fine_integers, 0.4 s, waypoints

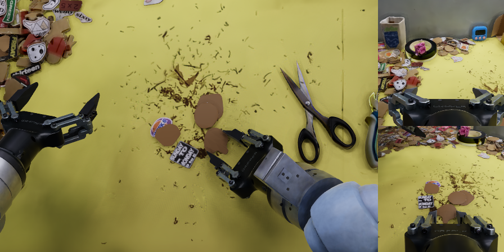R 350 -19 9, 45 65 -61, 82 -57 0, 38. L 414 198 94, 79 -15 -59, -17 -98 1, 103. Camera 153 -195 871, 25 24 -94, 6 -97 -24
34965,-1896,924,-22182,-11617,-10880,3779,41429,19830,9419,27170,-2331,13762,10340

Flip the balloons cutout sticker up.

35067,-2112,3674,-22221,-11654,-10887,2742,41429,19830,9419,27170,-2331,13762,10340
